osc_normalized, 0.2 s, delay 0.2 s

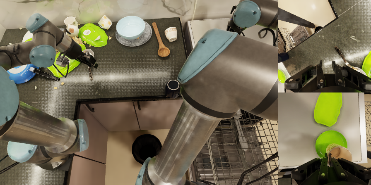R 717 -317 121, 1 2 -100, -96 -27 -1, 7. L 432 286 97, 17 -34 -92, 15 94 -32, 38. Camera 38 -145 794, 40 20 -89, 32 -95 -7

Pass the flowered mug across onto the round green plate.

[-0.003, 0.002, 0.004, 0.000, 0.000, 0.000, 1.00, -0.007, 0.013, -0.007, 0.162, -0.069, 0.334, 0.19]
